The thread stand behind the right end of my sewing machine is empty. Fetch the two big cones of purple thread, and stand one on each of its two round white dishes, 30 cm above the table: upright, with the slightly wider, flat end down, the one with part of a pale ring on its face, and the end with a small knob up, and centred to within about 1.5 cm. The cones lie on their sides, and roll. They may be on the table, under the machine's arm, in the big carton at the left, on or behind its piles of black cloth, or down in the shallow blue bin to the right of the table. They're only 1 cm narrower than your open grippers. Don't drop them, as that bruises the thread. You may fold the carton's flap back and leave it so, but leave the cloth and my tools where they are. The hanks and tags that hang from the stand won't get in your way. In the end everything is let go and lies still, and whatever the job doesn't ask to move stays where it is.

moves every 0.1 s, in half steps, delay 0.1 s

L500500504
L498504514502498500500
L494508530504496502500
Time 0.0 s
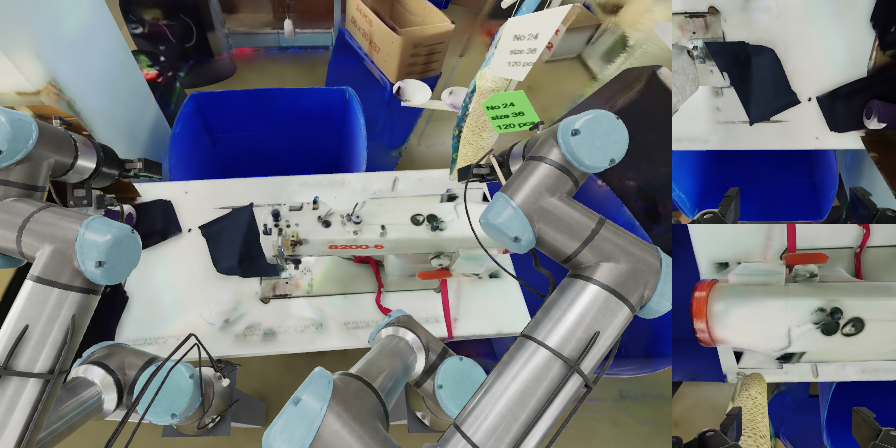C559 R576645370500587550400502497087 L397643368501586551400503496087

L490514549507494505500
L483520570509492507500
L479526590513488510500
L473534607517486510500
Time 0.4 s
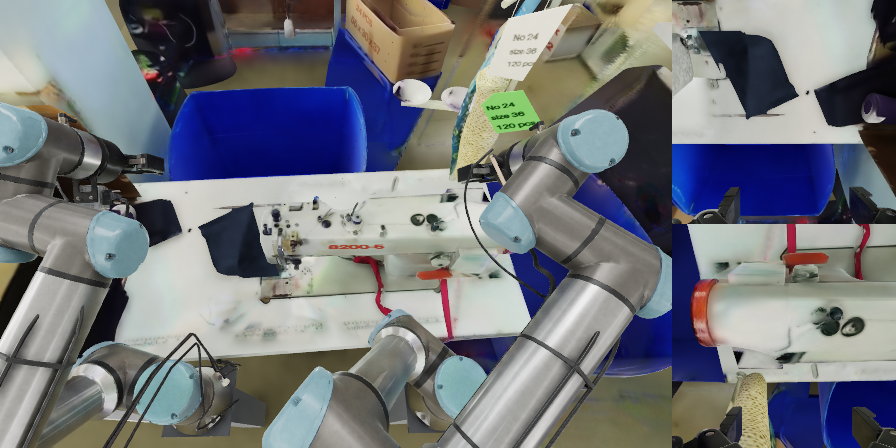C559 R576645370500587550400502497087 L396644373498585553400502494087

L465542621519482512500
L458548630520480515500
L451556635524478515500
L443564638526476517500
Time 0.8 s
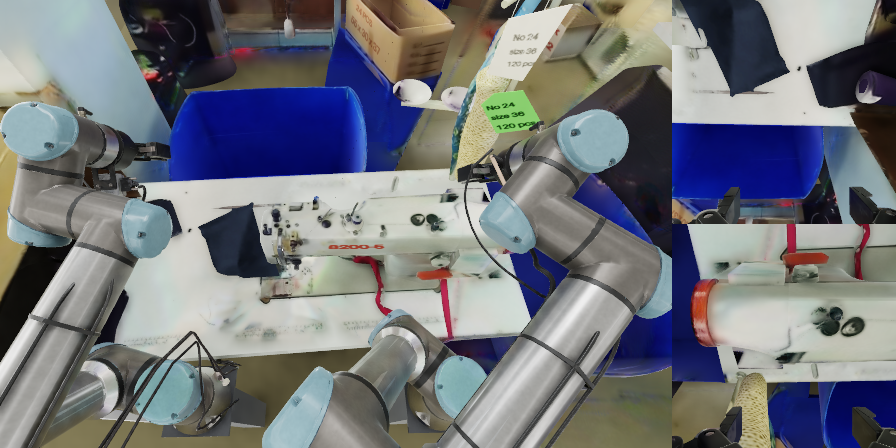C559 R576645370500587550400502497087 L392648387491580559401498488087

L435570635528474518500
L428576630528472518500
L421582619530470518500
L412586608530468518500
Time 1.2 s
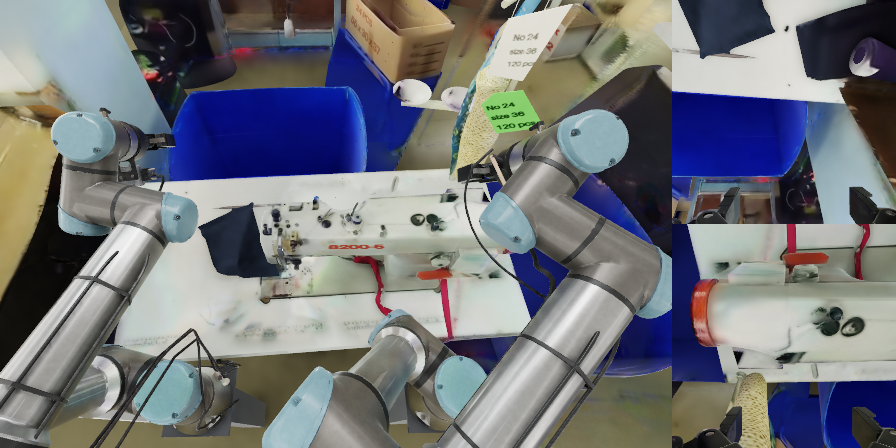C559 R576645370500587550400502497087 L385656404479572566403493477087

L406590593532466518500
L400592576532464518500
L396594558532462518500
L393594537532462518500
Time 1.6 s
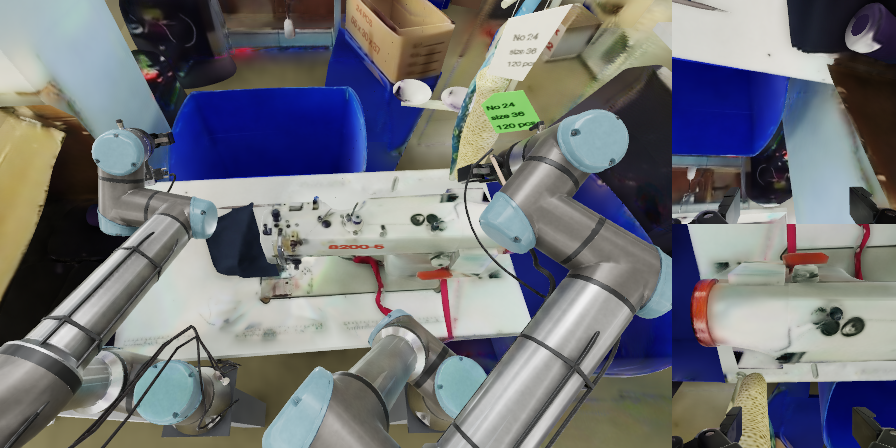C559 R576645370500587550400502497087 L374666416464561571408489463087

L391594517532462518500
L392590497532462516500
L392588479530462516500
L394584461531462514500
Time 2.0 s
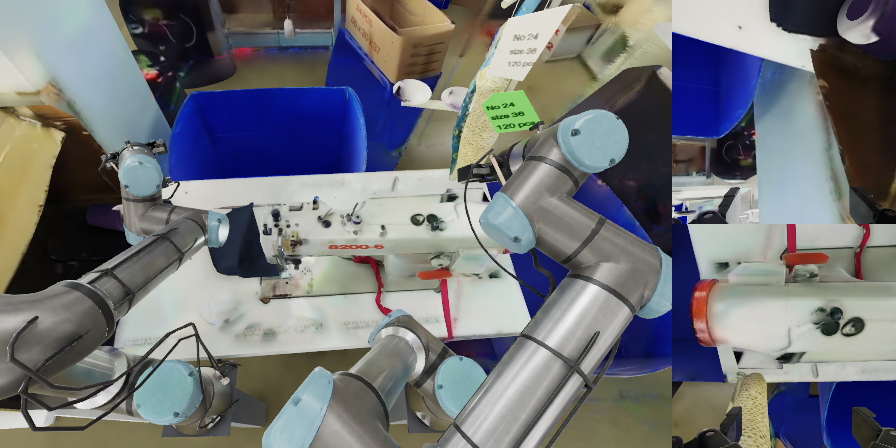C559 R576645370500587550400502497087 L361677419449548571416489447087

L398578445529464514500
L401572433527464513500
L407566424525466511500
L414560417525466511500
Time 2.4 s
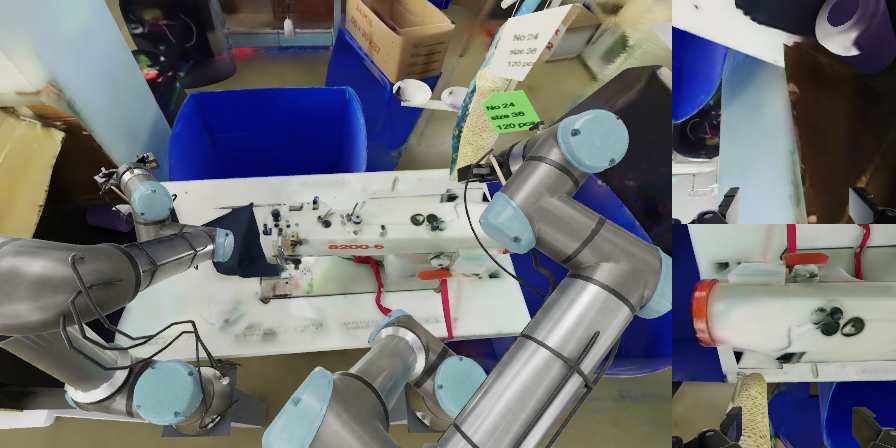C559 R576645370500587550400502497087 L349687414436536568425492434087

L422554414523470509500
L430548415521472509500
L438540418519474508500
L447534423515478506500
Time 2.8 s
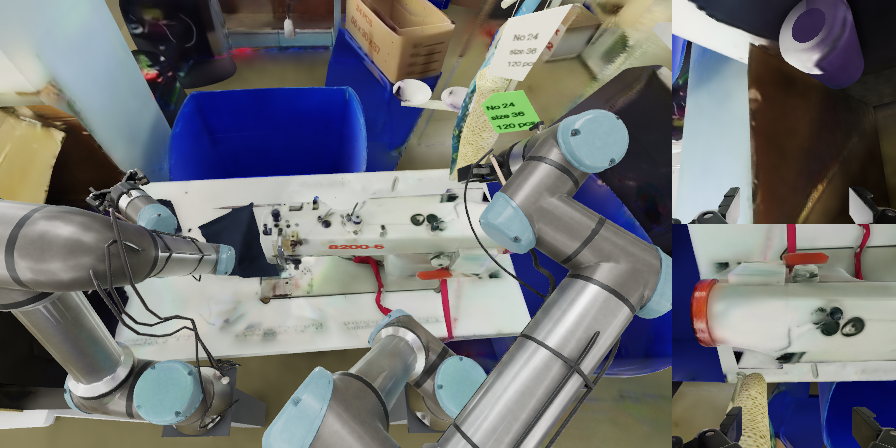C559 R576645370500587550400502497087 L339693404426527562435496424087

L456528432513480506500
L465522443510484503500
L475516459508488503500
L483510474504494502500
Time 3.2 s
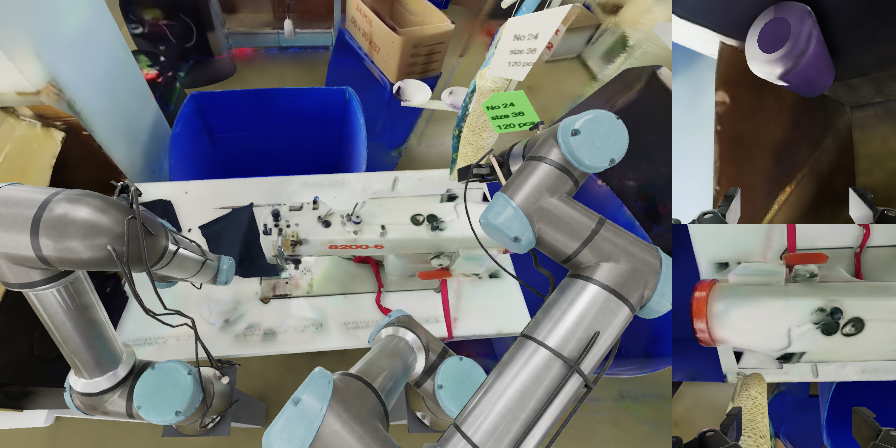C559 R576645370500587550400502497087 L334697396421522557442499419087

L490506485
L495504491
L497502496
L498502498
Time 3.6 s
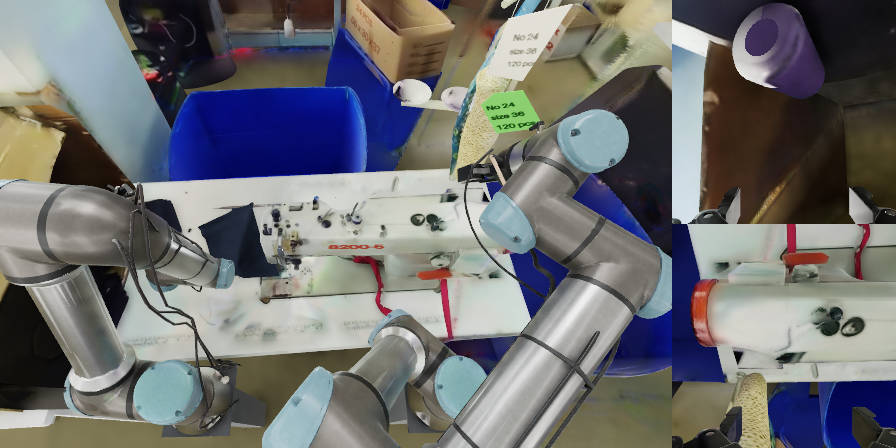C559 R576645370500587550400502497087 L332697394419520556443500418087

hold
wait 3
L486492500500498498500
L474482499
L454464498
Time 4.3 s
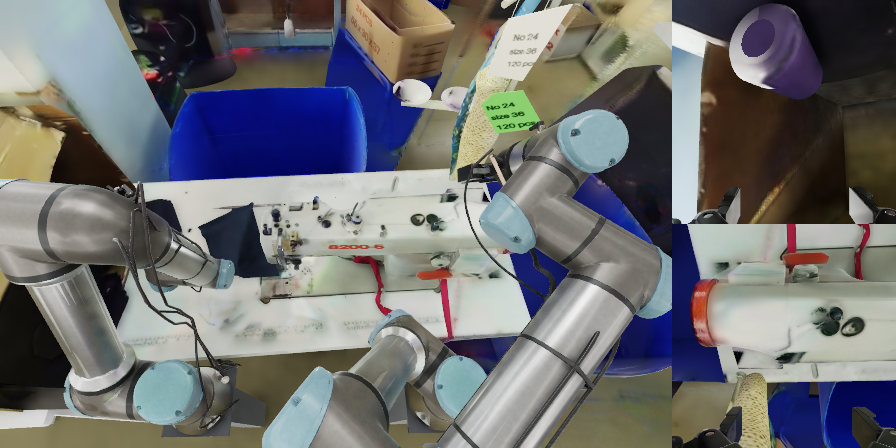C559 R576645370500587550400502497087 L332698393419521555443499418087

L437444500
L432424500
L430408499
L448394500
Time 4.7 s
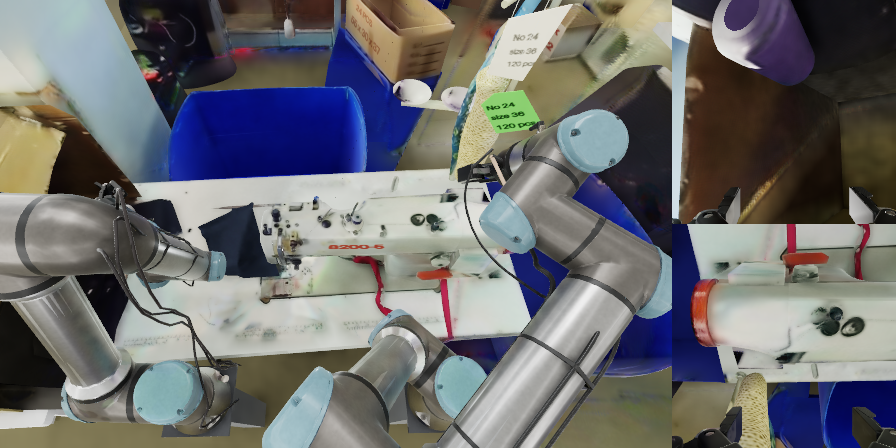C559 R576645370500587550400502497087 L325692393419521555444500417087

L468382500
L492376501
L510372501
L518370500
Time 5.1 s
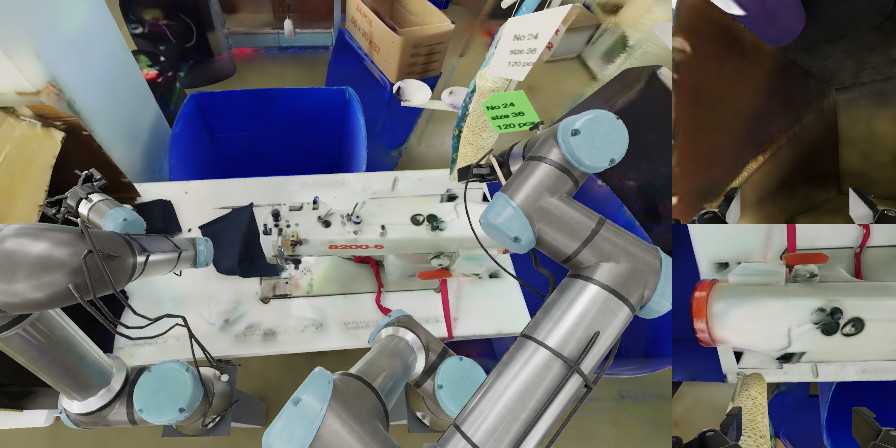C559 R576645370500587550400502497087 L320679393419521555444500417087

L522368499
L514368500
L508366499
L490368499
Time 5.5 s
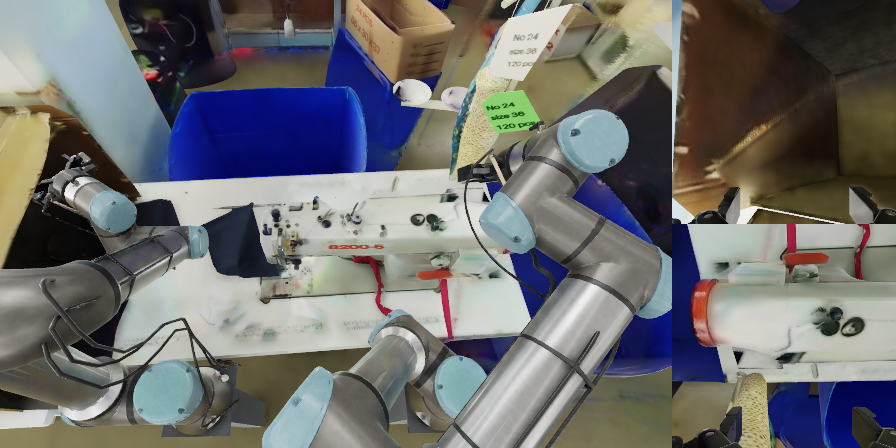C559 R576645370500587550400502497087 L322664393419521555444500417087

L476370499
L456378499
L438386498
L428402497
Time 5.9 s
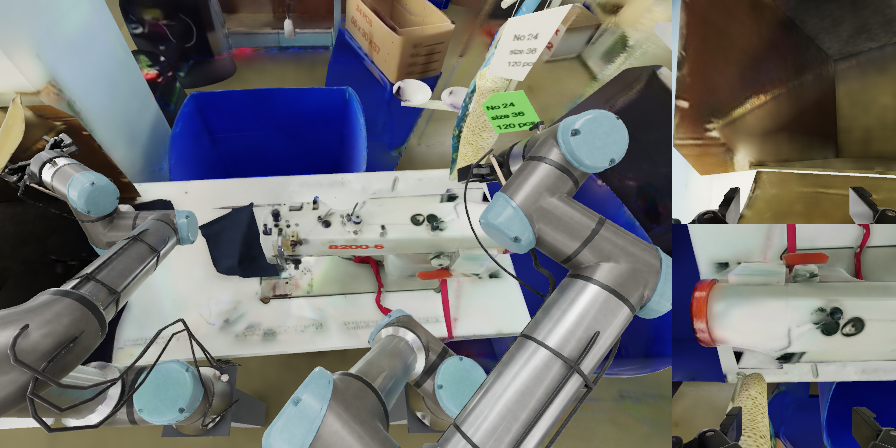C559 R576645370500587550400502497087 L320650393419521555444500417087

L420416498
L428436497
L436452498
L444464499
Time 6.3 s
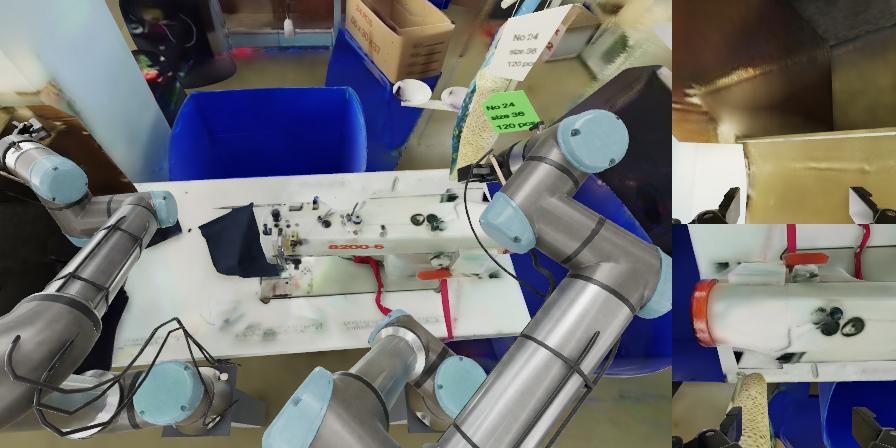C559 R576645370500587550400502497087 L311639393419521555444500417087

L458476499
L460480499
L460484499
L456484501
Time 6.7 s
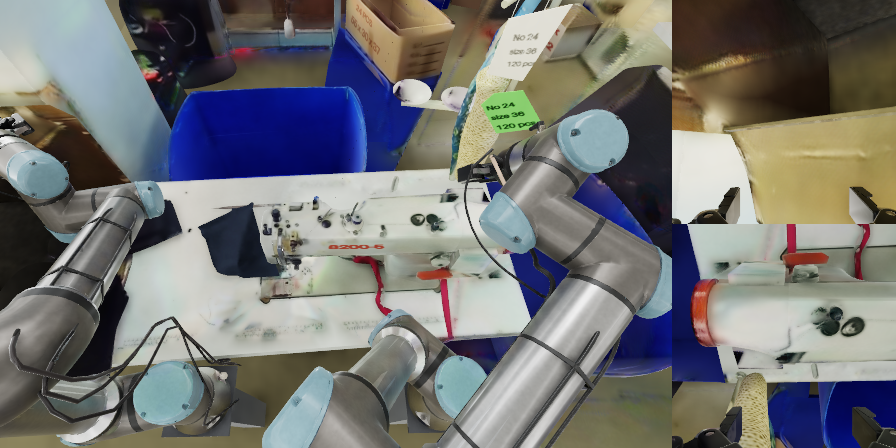C559 R576645370500587550400502497087 L305636393419521555444500417087

L462486501
L462488501
L460490501
L458492501
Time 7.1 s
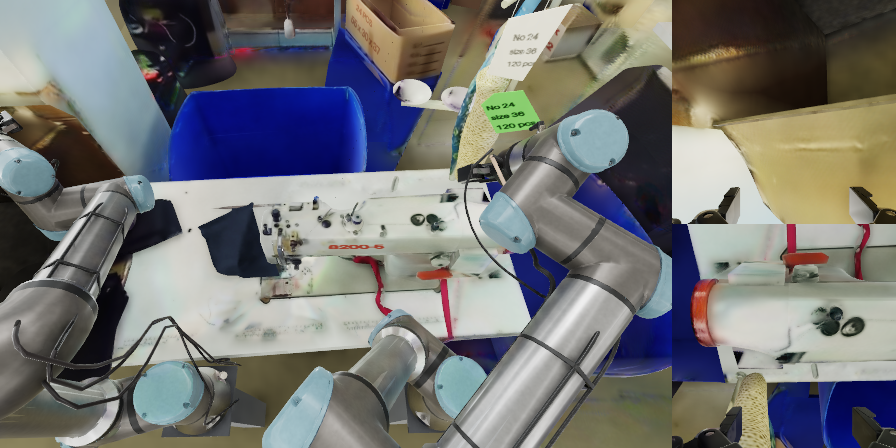C559 R576645370500587550400502497087 L300635393419521555444500417087

L464492500
L462494499
L460494499
L456496501
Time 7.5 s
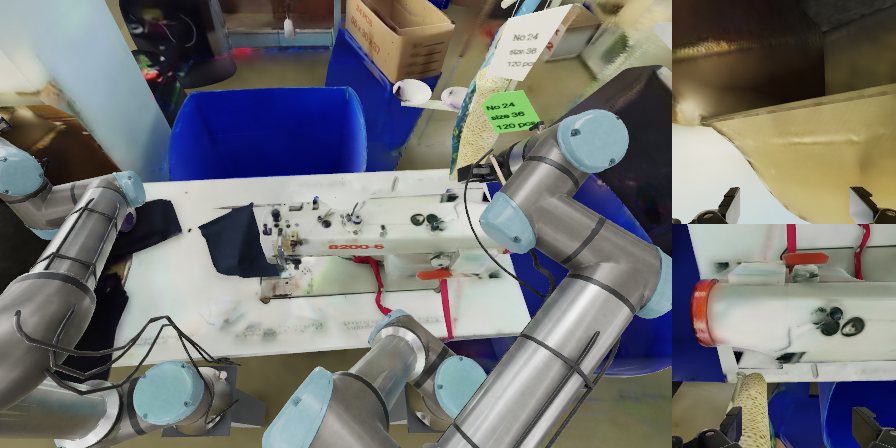C559 R576645370500587550400502497087 L296634393419521555444500417087

L462496501
L460500501
L460502501
L456502501
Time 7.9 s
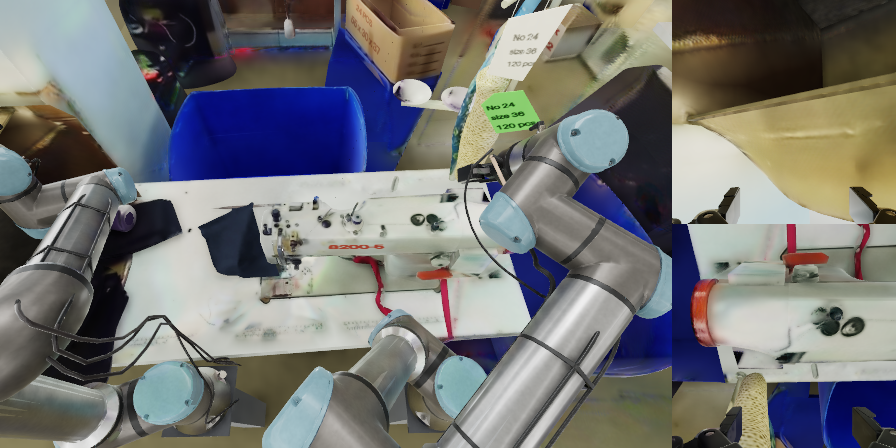C559 R576645370500587550400502497087 L291634393419521555444500417087

L466502500
L466504500
L464506500
L470506500
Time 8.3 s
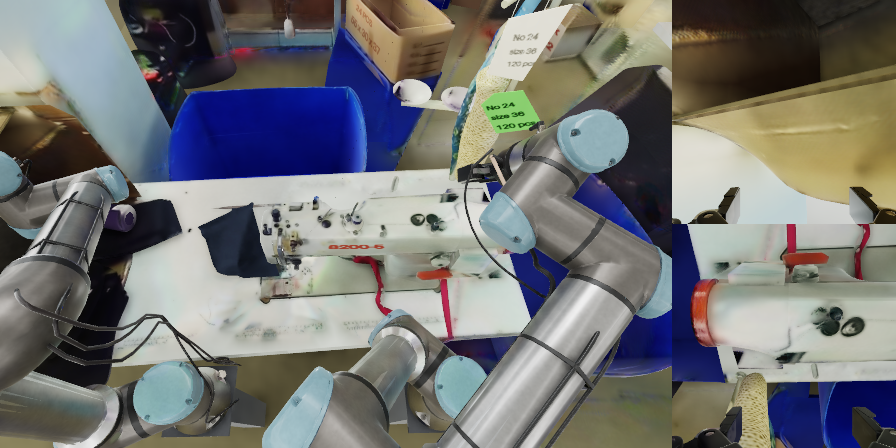C559 R576645370500587550400502497087 L286635393419521555444500417087

L486498496499498494500
L501490490497498488500
L520480482495496479500
L533468476493494473500
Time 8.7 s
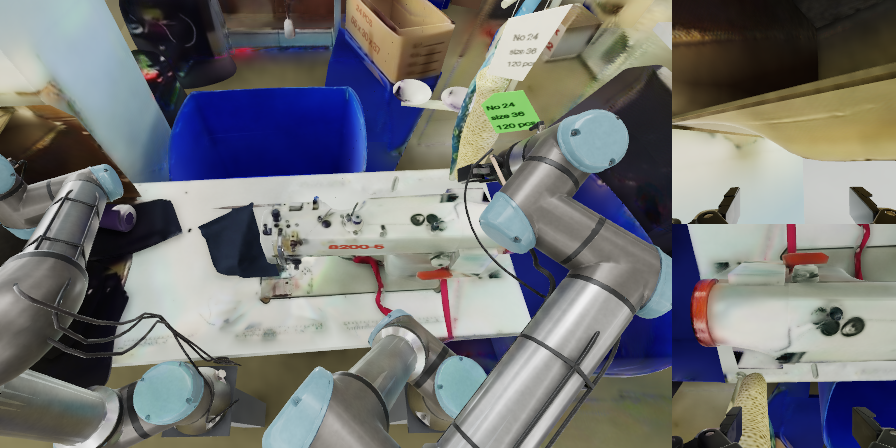C559 R576645370500587550400502497087 L284636392419523554444500417087

L544460469490492467500
L551456464489490462500
L555452460487490458500
L559450459485490456500
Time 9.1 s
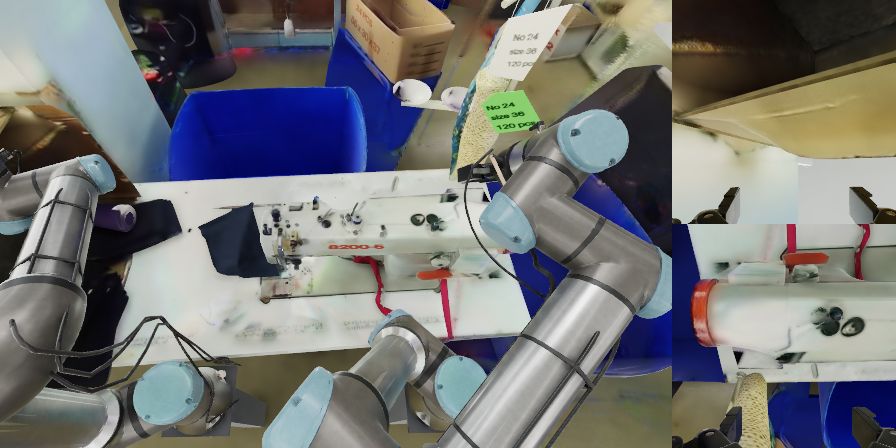C559 R576645370500587550400502497087 L288632389422536551447504415087

L562448457486488454500
L566448456486488454500
L566448454486488454500
L566448454486488454500
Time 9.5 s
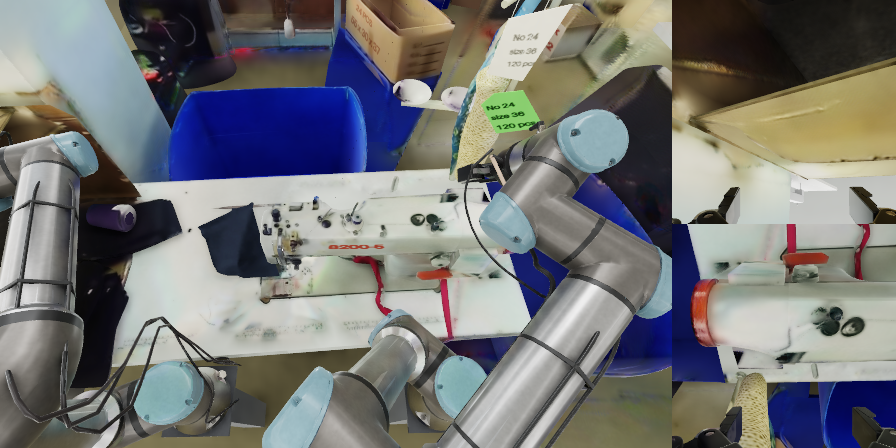C559 R576645370500587550400502497087 L295627385428553544453508412087

L562452455485490456500
L559454459487490458500
L544464469492492469500
L531474478495494479500
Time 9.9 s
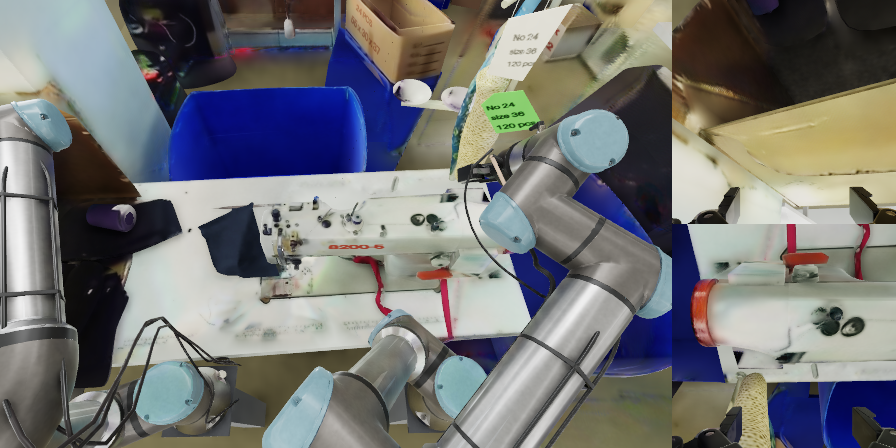C559 R576645370500587550400502497087 L302621380437568537458511410087

L518484486497496490500
L509490491
L505492495
L504494499
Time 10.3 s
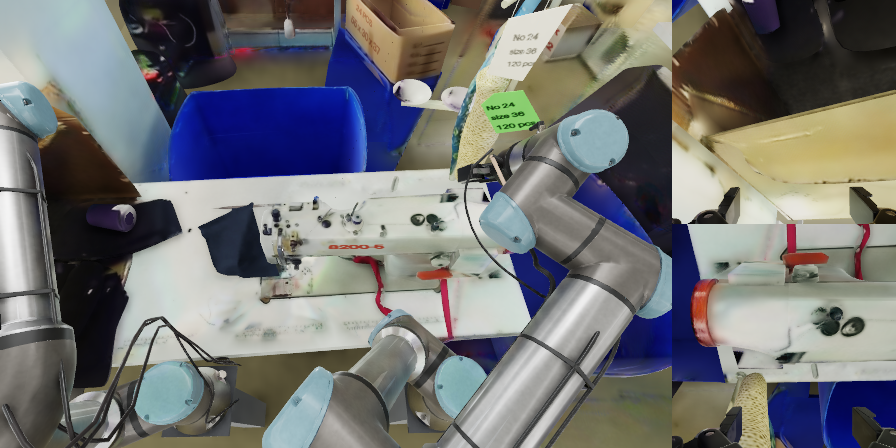C559 R576645370500587550400502497087 L304620378441573535461512409087

L502494498
L502496500
hold
hold
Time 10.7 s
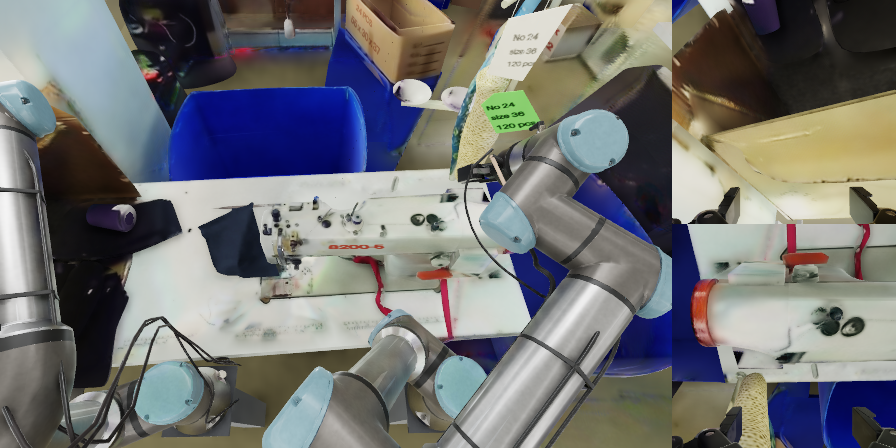C559 R576645370500587550400502497087 L305619377441573535461512409087

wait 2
L508602535494498481500
L535788579482488449500
L535786577482488449500
L531744560483488458500
L541754543481484455500
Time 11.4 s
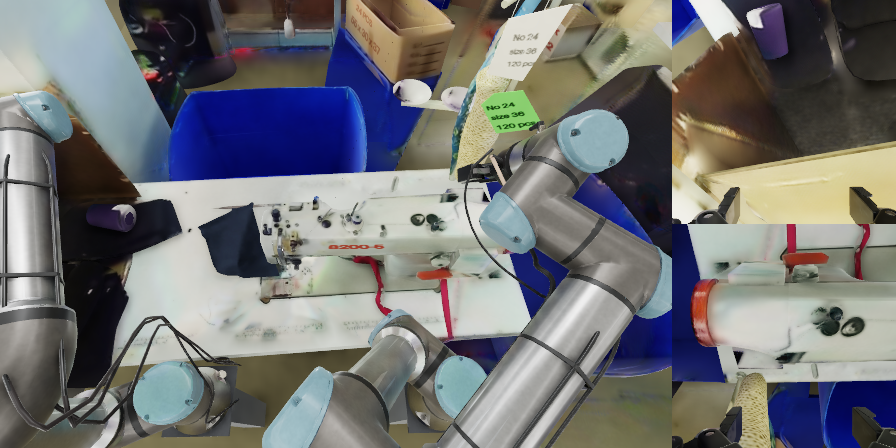C559 R576645370500587550400502497087 L307640385451582530465513407087

L531682524486488468500
L524636515489490476500
L513584508494494485500
L506546503497496492500
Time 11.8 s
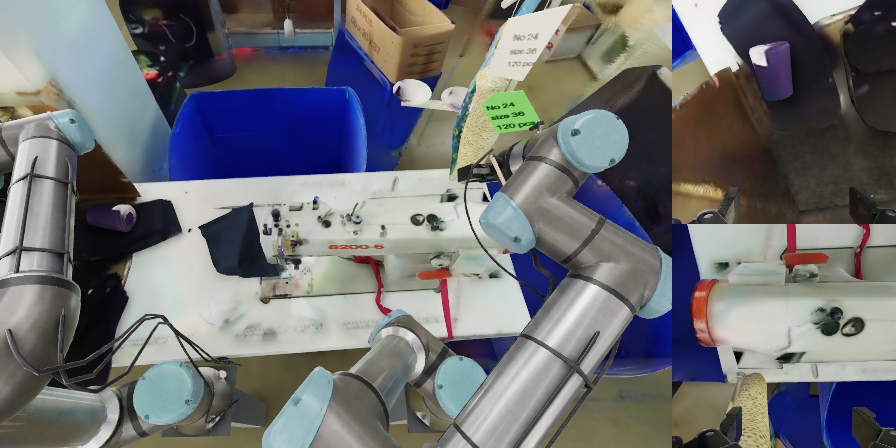C559 R576645370500587550400502497087 L311663389461589523471512405087

L502524500
L500514498
L500508498
hold
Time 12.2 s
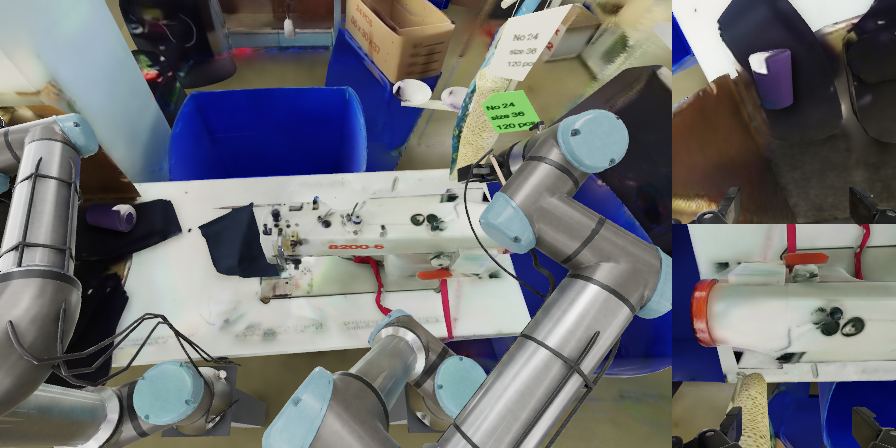C559 R576645370500587550400502497087 L312667389464591522473512405087

hold
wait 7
L503528512499500496500
L511606538493496479500
L526708564485492460500
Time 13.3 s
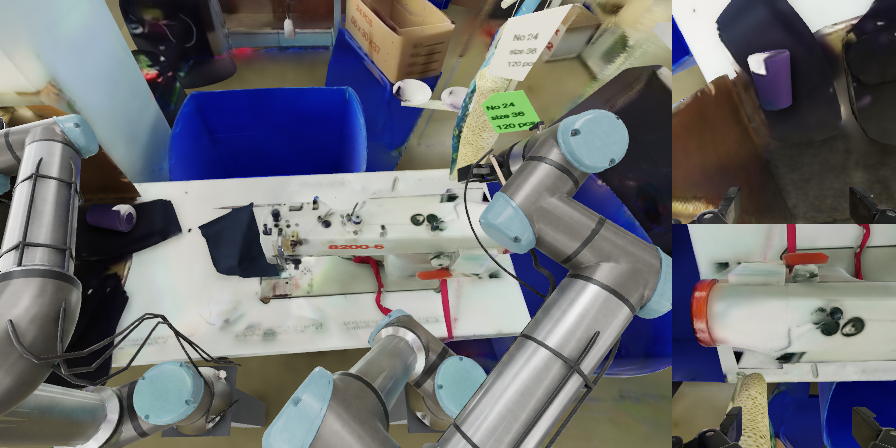C559 R576645370500587550400502497087 L312668389464591521473512404087

L525698559487492462500
L537760563482486449500
L531700544487488460500
L540726537483486456500
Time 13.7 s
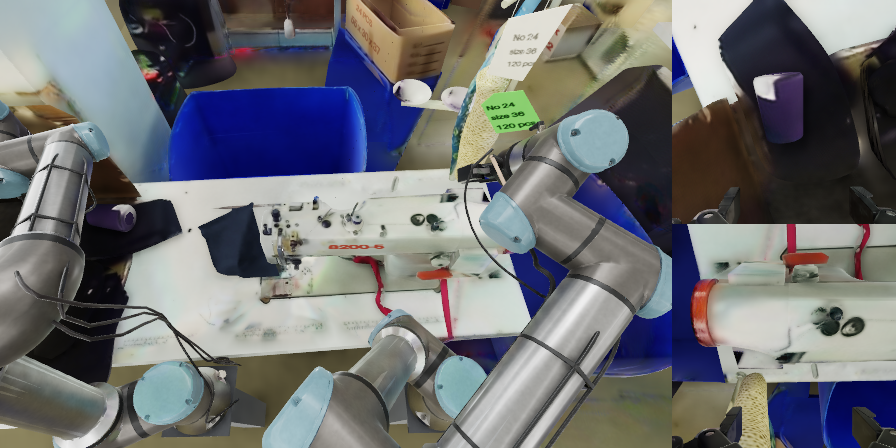C559 R576645370500587550400502497087 L315691396478596515478510403087

L537700527485486460500
L530654518490490470500
L521604509492492481500
L512560503495496489500
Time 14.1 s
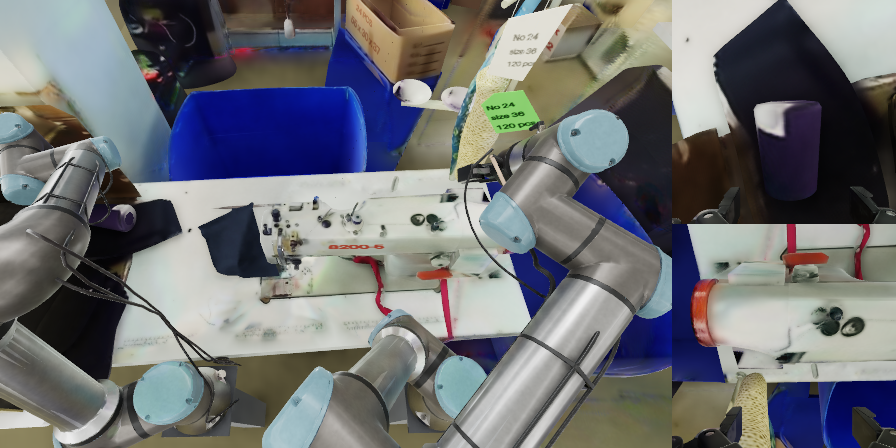C559 R576645370500587550400502497087 L319714400493599509484508402087

L506532501497498494500
L502518498
L502512498
L500506498
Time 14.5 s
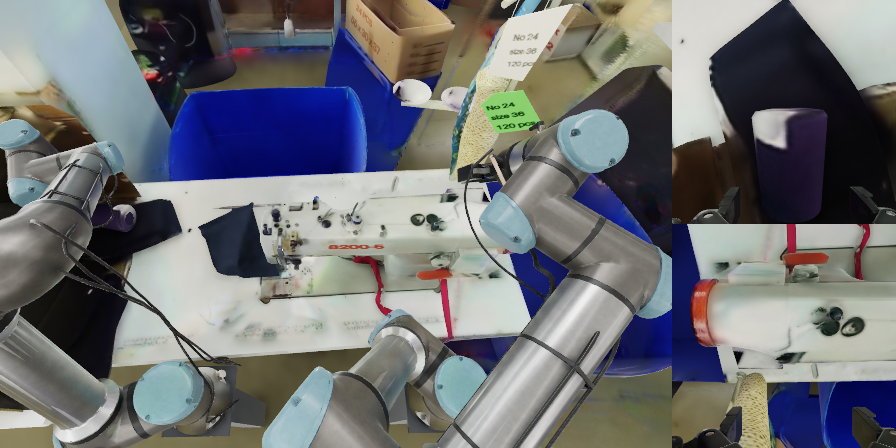C559 R576645370500587550400502497087 L320719401496600507485507401087

hold
hold
hold
hold
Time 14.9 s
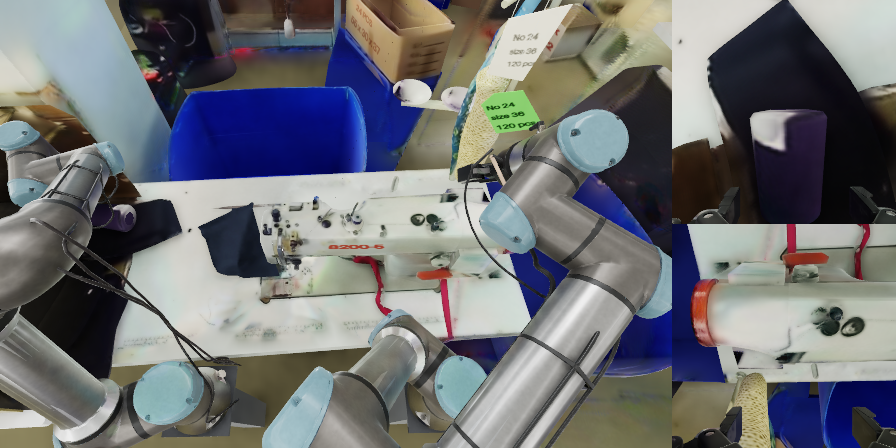C559 R576645370500587550400502497087 L320720400497600507486506401087

hold
L500510502
L500522504502498502500
L499532506
L500544504
L500546504
L500546504
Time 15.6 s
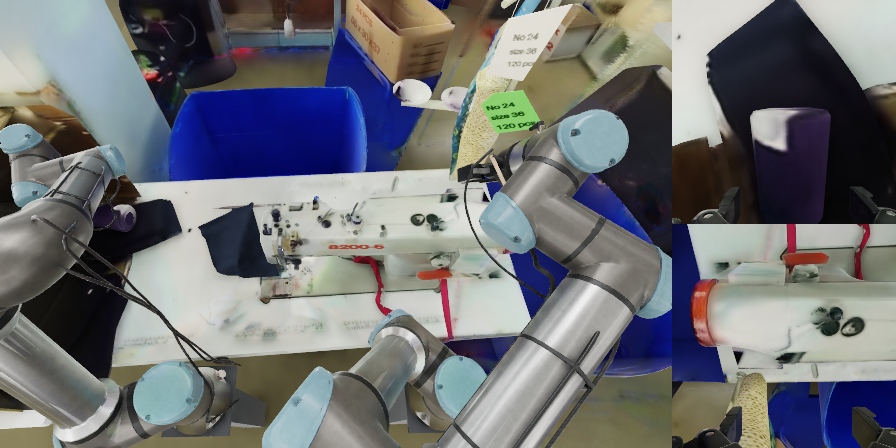C559 R576645370500587550400502497087 L320723401497600508486507401087

L500544504
L500540502
L500538502
L500532502
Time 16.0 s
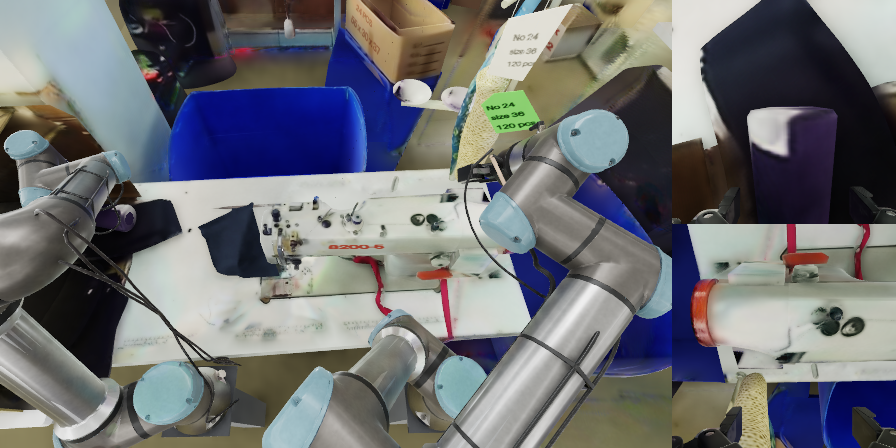C559 R576645370500587550400502497087 L319728401496600508487507401087

L500530502
L502526502
L502526502
L502524500
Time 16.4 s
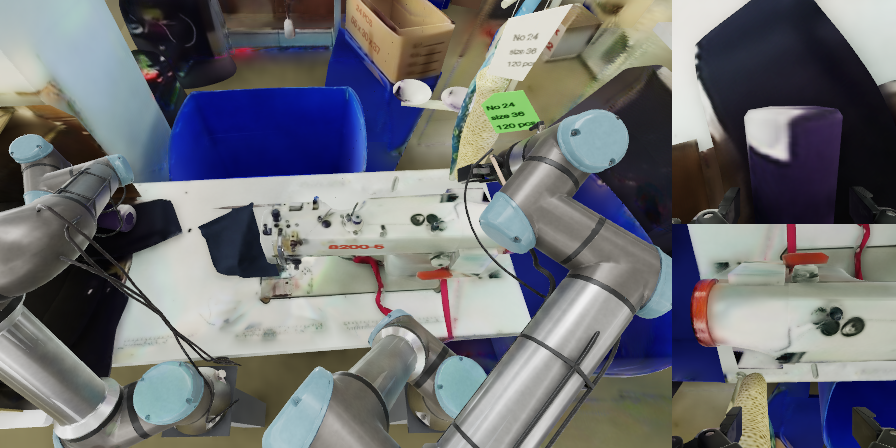C559 R576645370500587550400502497087 L319731402496600508487507401087

L502522500
L502520500
L502518500
L500518500
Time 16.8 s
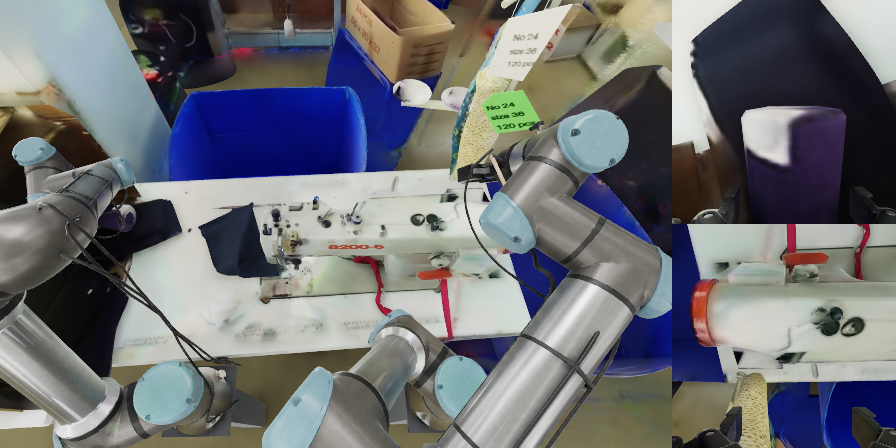C559 R576645370500587550400502497087 L319733402496600508487507401087

L500516500
L502514500
L502514500
L502512500
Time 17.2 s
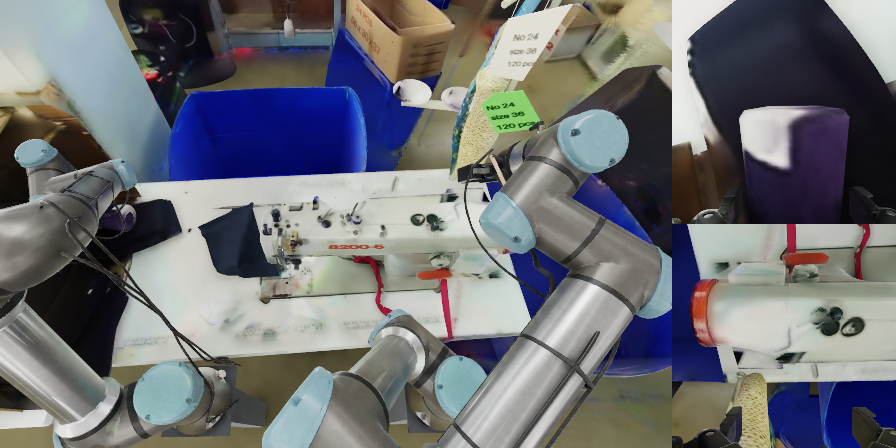C559 R576645370500587550400502497087 L319735402496600508487507401087

L502512500
L502512500
L502512500
L502512500
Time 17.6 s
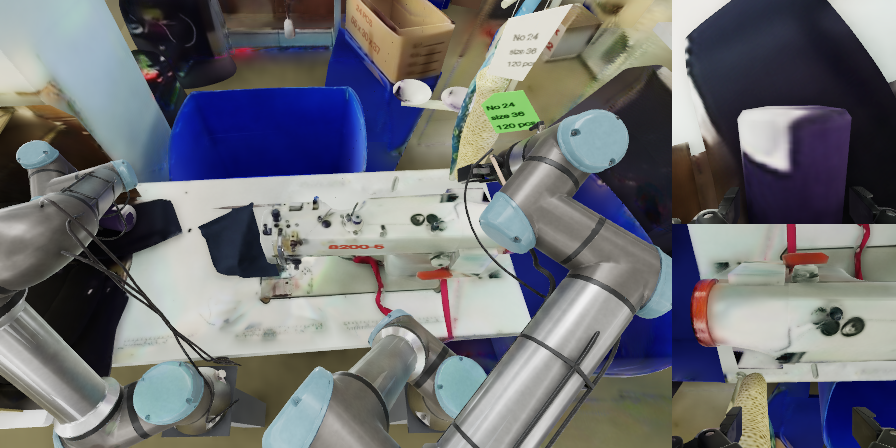C559 R576645370500587550400502497087 L319736402496600508487507401087

L500512500
L500512500
L500512500
L502510500
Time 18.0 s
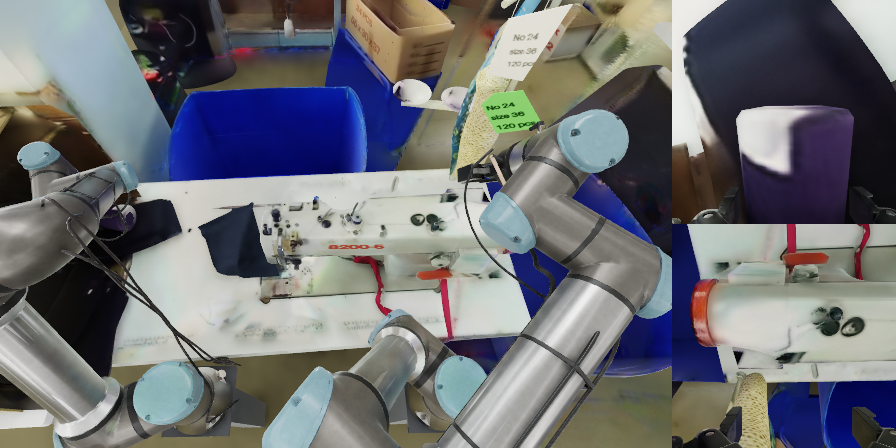C559 R576645370500587550400502497087 L319737402496600508487507401087

L502508500500500500460
L502506500500500500460
L502506500500500500460
L502506500
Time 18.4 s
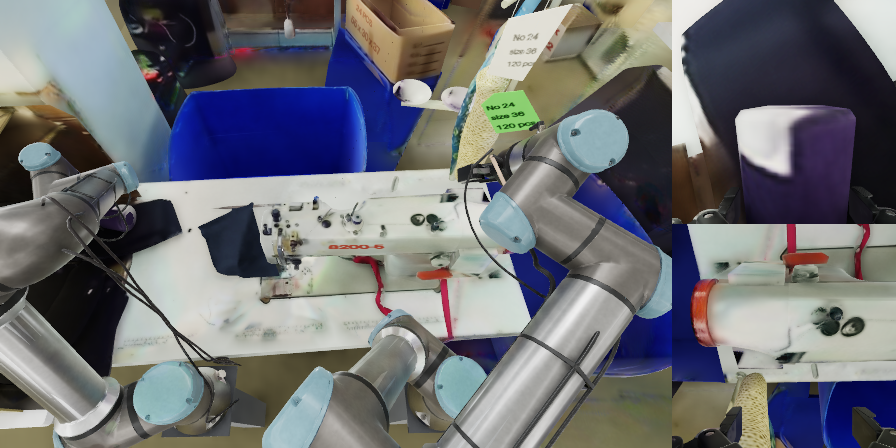C559 R576645370500587550400502497087 L319738402496600508487507401079

L502504500500500500460
L502504500500500500460
L502504498500500500460
hold
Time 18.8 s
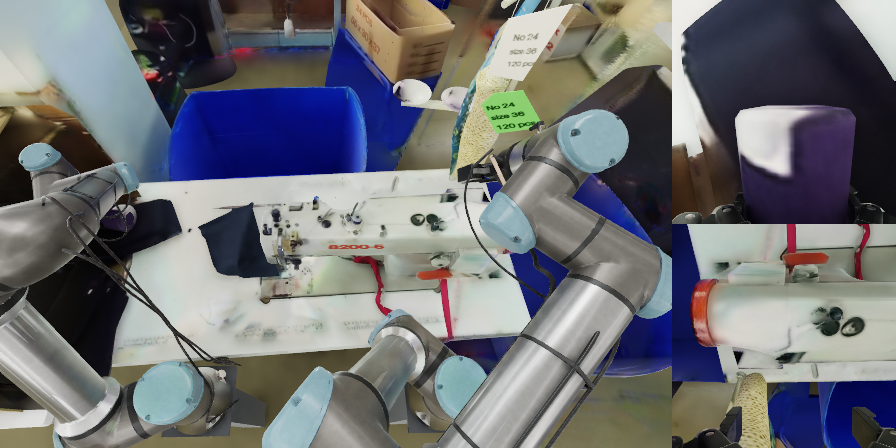C559 R576645370500587550400502497087 L319738402496600508487508401071

hold
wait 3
L502478498
L502454498
L515422494494498501490
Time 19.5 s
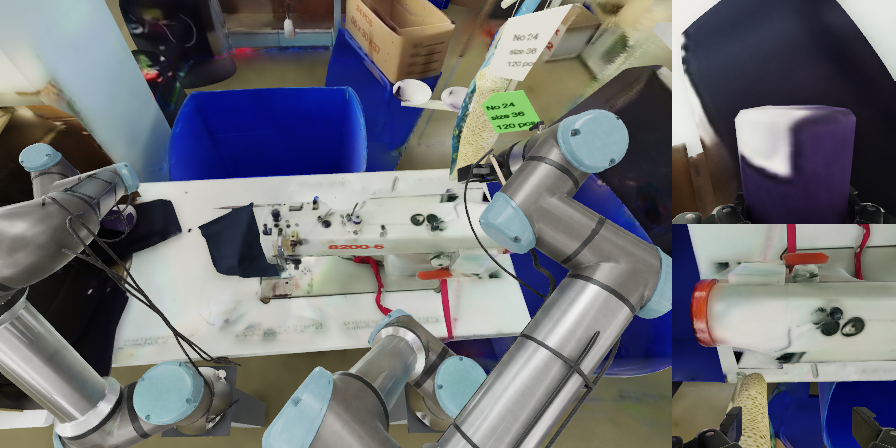C559 R576645370500587550400502497087 L319738402496600508487507401071

L527392495489496505490
L555382483480492512490
L578380473472488517490
L593388463465488522490
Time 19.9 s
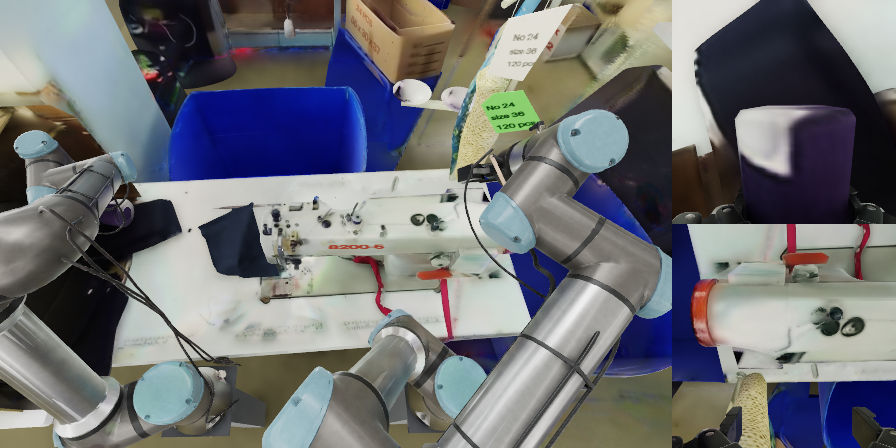C559 R576645370500587550400502497087 L322728401495600503488503401071

L600396456462486528490
L603400450462488534490
L602400444463488540490
L598398444464490546490
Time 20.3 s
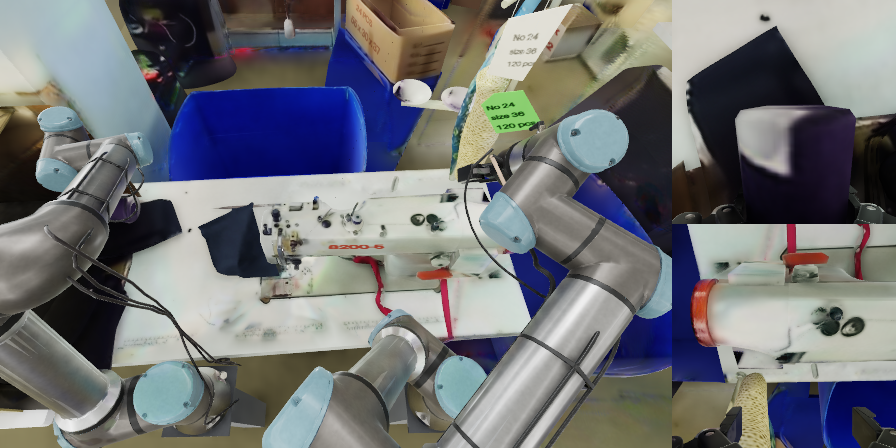C559 R576645370500587550400502497087 L334716396485598487494486401071

L592394443468494550490
L583392446473498555490
L577388449477500558490
L570386454482504560490
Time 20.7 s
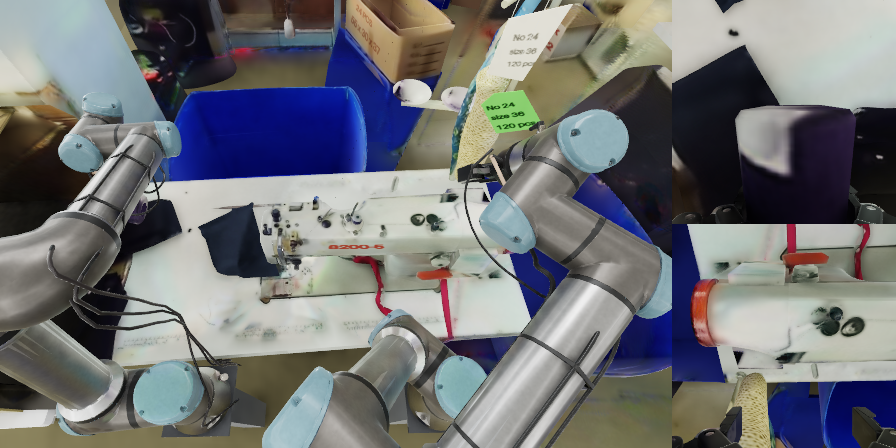C559 R576645370500587550400502497087 L346704389467590473502472404071

L565384460486508561490
L560382467492512562490
L556382475496516562490
L553382482503520561490
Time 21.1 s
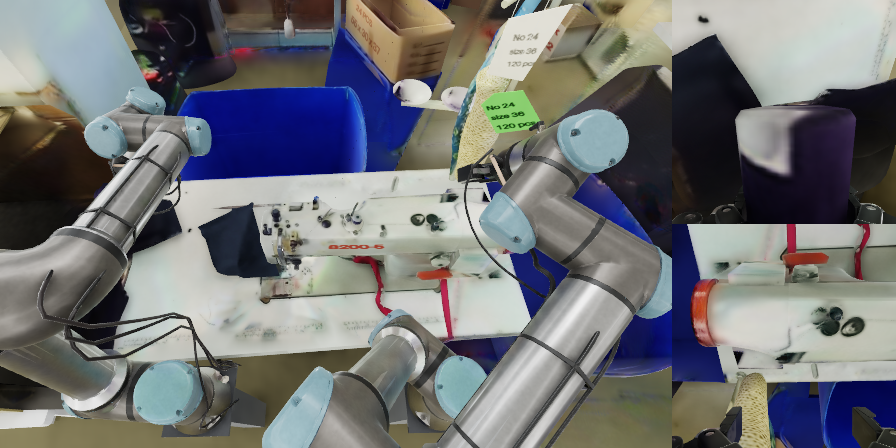C559 R576645370500587550400502497087 L354691384445577468508466406071

L552380490507522559490
L551382498511526558490
L552382504513530554490
L555384513518534553490
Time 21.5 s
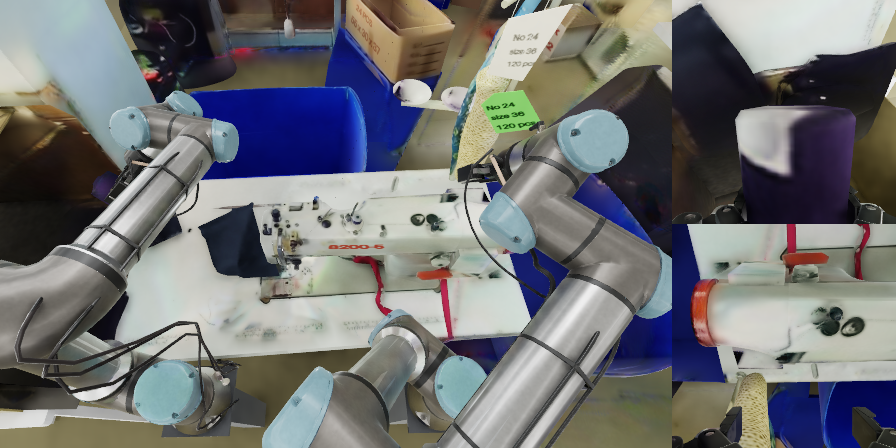C559 R576645370500587550400502497087 L360677382425561474508470405071

L556386519520536549490
L562390524522538547490
L565392528523540543490
L569396533525542539490
